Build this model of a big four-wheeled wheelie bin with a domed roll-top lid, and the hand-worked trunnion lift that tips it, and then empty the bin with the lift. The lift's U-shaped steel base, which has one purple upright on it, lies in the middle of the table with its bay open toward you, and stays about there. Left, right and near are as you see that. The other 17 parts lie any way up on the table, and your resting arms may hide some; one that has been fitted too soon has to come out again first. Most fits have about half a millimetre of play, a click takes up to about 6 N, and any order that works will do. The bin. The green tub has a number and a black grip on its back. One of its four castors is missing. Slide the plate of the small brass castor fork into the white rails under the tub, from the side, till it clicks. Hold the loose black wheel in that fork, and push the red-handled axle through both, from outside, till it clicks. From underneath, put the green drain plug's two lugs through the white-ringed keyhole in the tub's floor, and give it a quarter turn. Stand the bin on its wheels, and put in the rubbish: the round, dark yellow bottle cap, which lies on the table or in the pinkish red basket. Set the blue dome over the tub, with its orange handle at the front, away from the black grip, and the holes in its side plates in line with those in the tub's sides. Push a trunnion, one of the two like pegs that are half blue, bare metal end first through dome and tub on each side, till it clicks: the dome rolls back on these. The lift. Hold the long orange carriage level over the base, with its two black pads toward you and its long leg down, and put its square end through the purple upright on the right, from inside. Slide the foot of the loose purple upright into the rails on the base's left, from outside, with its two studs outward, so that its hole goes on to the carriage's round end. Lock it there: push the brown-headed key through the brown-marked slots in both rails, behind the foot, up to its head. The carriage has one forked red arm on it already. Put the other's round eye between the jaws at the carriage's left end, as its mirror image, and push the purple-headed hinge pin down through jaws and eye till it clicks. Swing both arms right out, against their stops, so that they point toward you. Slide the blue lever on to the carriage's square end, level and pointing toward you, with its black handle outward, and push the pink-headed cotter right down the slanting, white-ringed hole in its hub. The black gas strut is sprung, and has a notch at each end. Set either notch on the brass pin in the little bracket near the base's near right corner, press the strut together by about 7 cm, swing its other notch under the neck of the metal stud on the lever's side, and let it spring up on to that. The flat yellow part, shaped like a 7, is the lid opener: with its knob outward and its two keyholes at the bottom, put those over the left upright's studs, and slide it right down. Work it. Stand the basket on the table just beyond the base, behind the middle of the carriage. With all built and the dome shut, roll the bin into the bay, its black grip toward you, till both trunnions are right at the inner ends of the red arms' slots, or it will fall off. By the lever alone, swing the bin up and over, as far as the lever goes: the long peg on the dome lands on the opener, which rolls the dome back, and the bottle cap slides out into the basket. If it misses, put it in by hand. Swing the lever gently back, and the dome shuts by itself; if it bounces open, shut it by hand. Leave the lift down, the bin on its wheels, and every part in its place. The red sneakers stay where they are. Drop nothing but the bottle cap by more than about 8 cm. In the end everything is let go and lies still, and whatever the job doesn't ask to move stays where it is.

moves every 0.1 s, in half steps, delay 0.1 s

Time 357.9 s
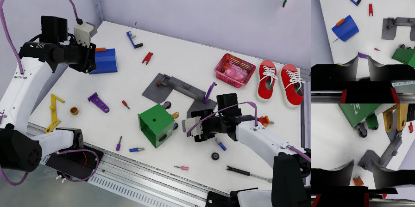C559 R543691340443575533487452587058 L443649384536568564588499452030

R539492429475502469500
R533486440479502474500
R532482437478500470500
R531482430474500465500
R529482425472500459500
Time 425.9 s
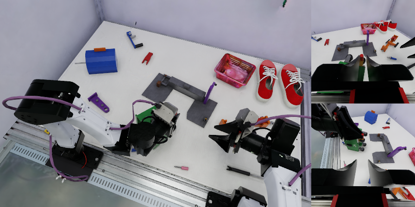C559 R549661321420517557558499581038 L521663342563503577577501437021

L461442442496502501511
L455460427489504506508
L456484423483506513500
L456512423482506520500
L440524433483506523500
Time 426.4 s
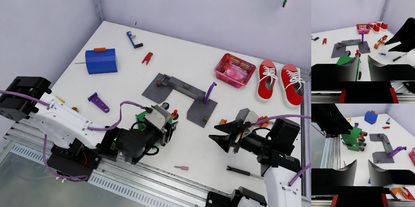C559 R549661321420517557558499581038 L516654327570508571571495430032

L423524444486506525500
L410516455490504523500
L406518465493502520500
L403530475496500519500
L418534493502496516500
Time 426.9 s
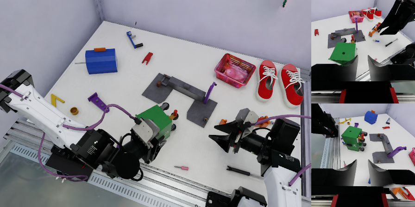C559 R549661321420517557558499581038 L504657313576523561564494423032

L440552506506492511500
L464562513508490503500
L479576512509490501500
L477596513511494502500
L480592510508494499500
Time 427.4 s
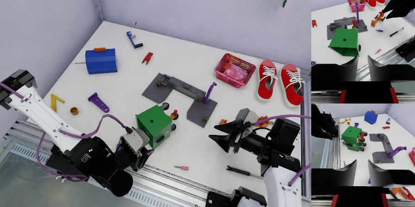C559 R549661321420517557558499581038 L497671312573530561565499424032

L484566508506496493500
L486552509505496490500
L485542512505496490500
L482540515505494492500
L488532519508494493500
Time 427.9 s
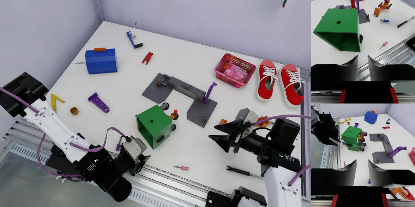C559 R549661321420517557558499581038 L494685312574531560564498423032

L496524523508494493500
L497518527510496492500
L500508523511496494500
L503502525512496498500
L507500525513496499500
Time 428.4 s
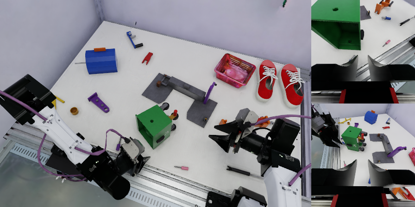C559 R549661321420517557558499581038 L495689313575529560564494423032

L506502528513496501500
L502506527512498504500
L502506523512500504500
L498506518510500505500
L494506513510500505500
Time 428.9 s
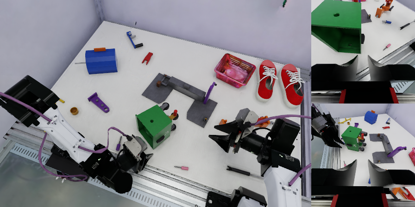C559 R549661321420517557558499581038 L497688316574526562565494424032

L492506512509500507500
L490508512509500507500
L490508512509500507500
L488508513509498507500
L488508513509498507500
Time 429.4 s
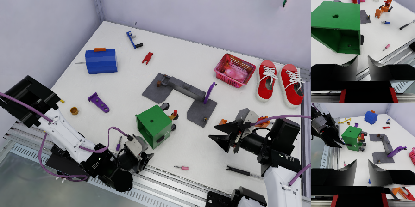C559 R549661321420517557558499581038 L498688315575526561564493424032

L488510513509498507500
L488510513509498507500
L488510513509498507500
L488510513509498507500
L488510513509498507500
L488508513509498507500
L490506512508498505500
L491502510506498504500
L493500509505498502500
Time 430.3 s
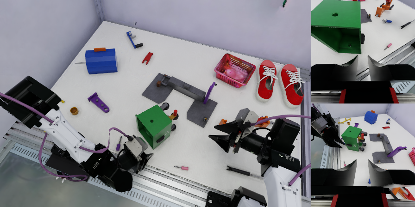C559 R549661321420517557558499581038 L497689316574526561564496423032

L495500508
L495500508
L497498508
L496498506
L496498506
L496498506
L496498506
L496498506
L496498506
L499498509
L502498510
L505498513
L511498513
L518498513501500497500
L521500511
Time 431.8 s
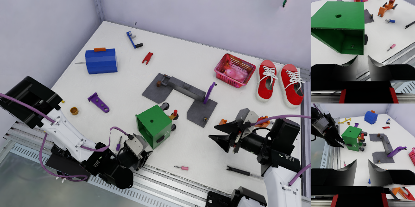C559 R549661321420517557558499581038 L497690320572526564566500425032

L526500507
L527500505
L523498500497504497500
L523498498497506497500
L523498498497506497500
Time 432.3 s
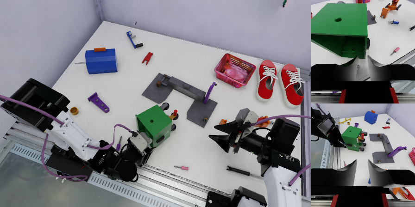C559 R549661321420517557558499581038 L499690323572525565567501426032

L520498497497506497500
L518500497497506497500
L518500495496506495500
L516500498497504497500
L516500498497504497500
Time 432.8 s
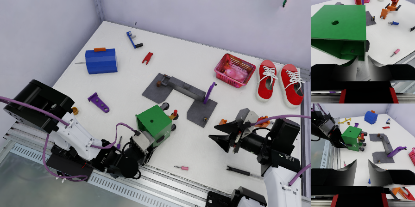C559 R549661321420517557558499581038 L501691324572525565567501426032

L516498496497506497500
L517496494496506495500
L514496492496506495500
L512498491496504495500
L510498492497504497500
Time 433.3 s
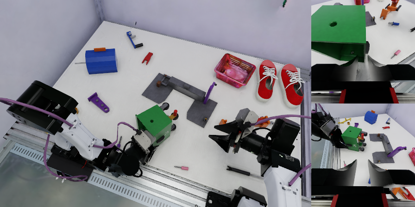C559 R549661321420517557558499581038 L502691324572525565567501425032

L508498493497504497500
L508498493497504497500
L508496493497504497500
L508498493497504497500
L508498493497504497500
L508498493497504497500
L506498493
L506498493
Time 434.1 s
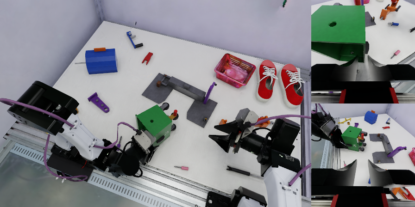C559 R549661321420517557558499581038 L503691324572524565566501425032

L506498493
L508498493
L508498493
L508498493
L508498493
L508498493
L506498493
L504498494
L503498497
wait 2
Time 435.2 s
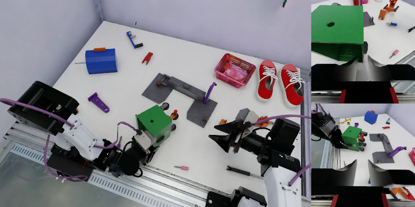C559 R549661321420517557558499581038 L503691324573525563566499424032

L502498499498500501469
L502498499498500501469
L502498499498500501480
hold
hold
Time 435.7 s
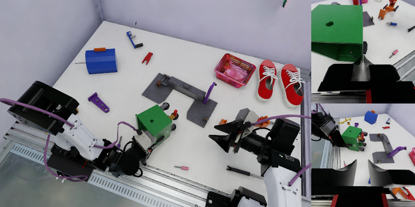C559 R549661321420517557558499581038 L503691324574525563565499424003

hold
hold
hold
hold
hold
